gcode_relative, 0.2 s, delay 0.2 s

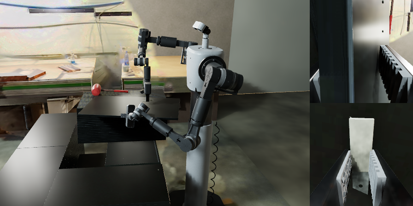R 376 -122 364, 0 0 -100, -1 -100 0, 17. L 527 39 309, 15 -93 -34, -8 -36 93, 34. Camera 534 1775 1031, -10 -93 -34, -99 11 0

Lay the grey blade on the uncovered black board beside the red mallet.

T1 G91 G1 X13.5 Y-5.0 Z1.2 A-0.2 B-0.1 C0.3 S11.7
T2 G91 G1 X0.0 Y0.0 Z0.0 A0.0 B0.0 C0.0 S0.0
